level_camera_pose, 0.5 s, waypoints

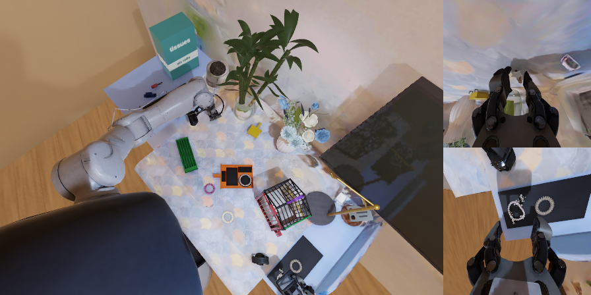R 261 953 -195, -19 94 29, 83 0 56, 64. L -34 1002 574, 24 97 8, -35 0 94, 23. Camera 1020, 0 93 36, 100 0 0
R565738201481594529583500556064 L491750393524597508465500594023

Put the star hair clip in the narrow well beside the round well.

R565738201481594529583500556063 L498744381525597507473500596011
